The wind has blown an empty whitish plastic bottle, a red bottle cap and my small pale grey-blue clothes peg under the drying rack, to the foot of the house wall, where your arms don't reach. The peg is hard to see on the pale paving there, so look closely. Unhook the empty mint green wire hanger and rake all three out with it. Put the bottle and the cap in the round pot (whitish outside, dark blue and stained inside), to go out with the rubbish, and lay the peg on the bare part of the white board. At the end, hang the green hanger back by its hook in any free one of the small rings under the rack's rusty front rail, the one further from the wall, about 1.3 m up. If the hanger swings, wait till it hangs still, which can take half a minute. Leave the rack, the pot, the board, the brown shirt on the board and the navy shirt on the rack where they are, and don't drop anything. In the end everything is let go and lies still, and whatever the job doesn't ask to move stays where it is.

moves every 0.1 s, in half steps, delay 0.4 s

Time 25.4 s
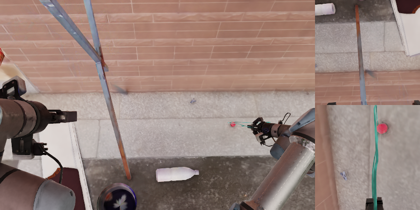C561 R640829394456576547501553415005 L429650326502588548400501502088

R511498323
R509500346
R508500368
R505500411
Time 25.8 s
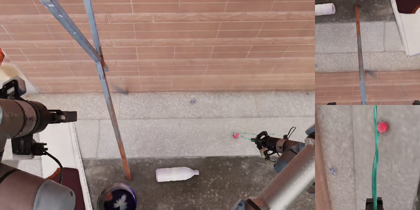C561 R641829375456576547501553415005 L429650326502588548400501502088

R501500443
R500500470
R500500486
R501500494
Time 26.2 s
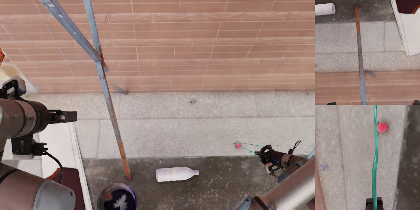C561 R643829353456576547501553415005 L429650326502588548400501502088

hold
hold
hold
hold
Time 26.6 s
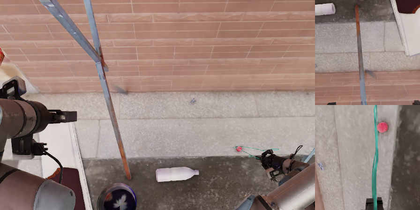C561 R643829348456576547501553415005 L429650326502588548400501502088

hold
R490480513
R481462528
R459432559500502502495
R440406586
R416414617500506502495
R394430642502510500495
R376456658502514500495
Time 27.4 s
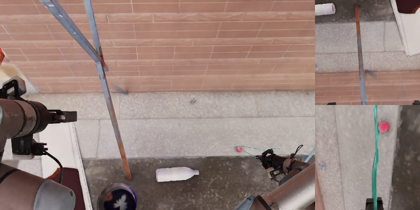C561 R642827349456576547501553415005 L429650326502588548400501502088

R368476669502516500495
R360488674504516500495
R354500675502518502495
R352504677504518502495
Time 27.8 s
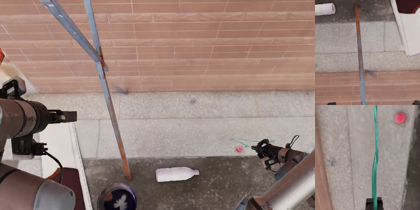C561 R634817361457576548499553415005 L429650326502588548400501502088

R352506677504518502495
R352506675504518502495
R352506675502518502495
R352506675502518500495
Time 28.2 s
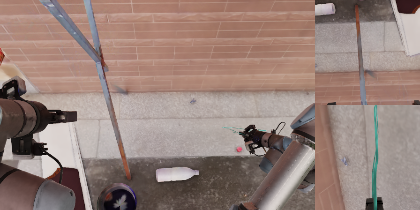C561 R620815380460576551494554416005 L429650326502588548400501502088

R352506675502518500495
R352506675502518500495
R352508675502518502495
R352508675502518502495
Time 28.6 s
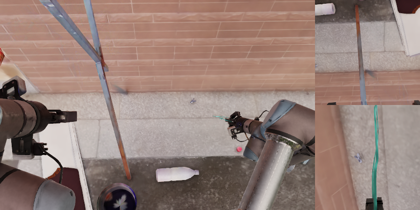C561 R601816404464575555487555417005 L429650326502588548400501502088

R352508675504518502495
R357508669504516500495
R361508662502516500495
R384506635502514500495
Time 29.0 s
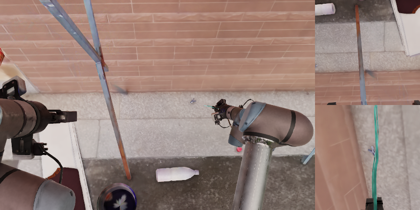C561 R587816422468575558482556419005 L429650326502588548400501502088

R402506609502512500495
R432506571500508500495
R457506542
R474506521
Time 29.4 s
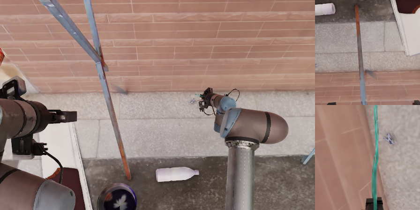C561 R568817446473574562475557421005 L429650326502588548400501502088

R487506510
R492506503
R496504500
R498504498
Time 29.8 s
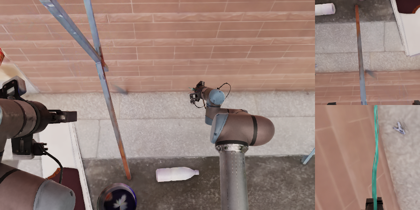C561 R559817456476574563472557423005 L429650326502588548400501502088

hold
hold
hold
hold
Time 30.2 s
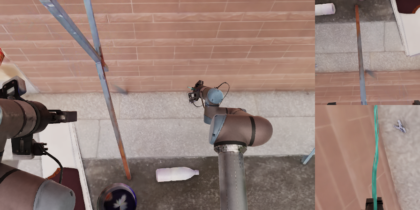C561 R558817458476574563472557423005 L429650326502588548400501502088

R499524490
R498548482
R495568478502500502495
R495580476
R493570473
R490558465
R486538455
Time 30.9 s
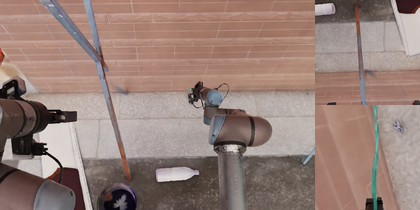C561 R557820456476574563472557423005 L429650326502588548400501502088

R483524446
R474514421
R470506399
R461494378
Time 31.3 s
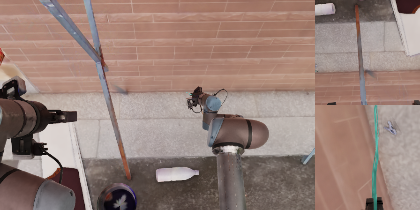C561 R557829453475573564472557423005 L429650326502588548400501502088

R456494356
R453492343
R450492335
R449492331
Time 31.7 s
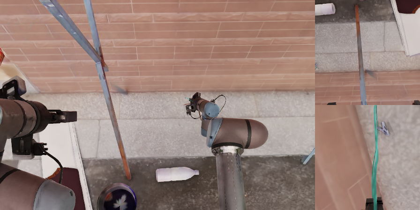C561 R554832444475573563472557423005 L429650326502588548400501502088

R447492329
R447492327
R447492327
R449492327
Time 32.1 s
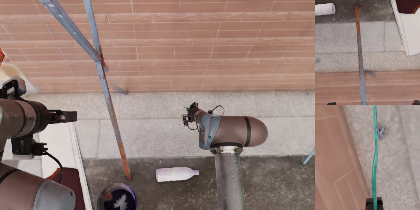C561 R548832425475573563472557423005 L429650326502588548400501502088

R449492327
R449494329
R449494329
R449496327
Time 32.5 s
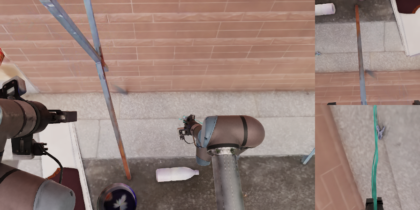C561 R542832404475573563472557423005 L429650326502588548400501502088

R448498325
R448498325
R448498325
R448498325
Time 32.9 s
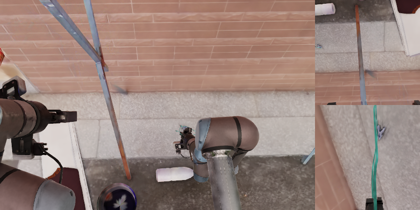C561 R536831383475573564472557423005 L429650326502588548400501502088

R451500327
R457500348
R464500369
R475500410
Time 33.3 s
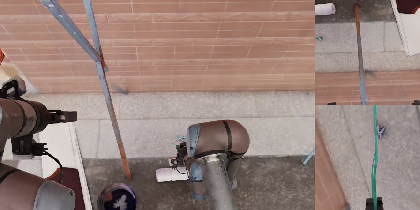C561 R529831362475573564472557423005 L429650326502588548400501502088

R485500443
R492500469
R496500484
R497500494
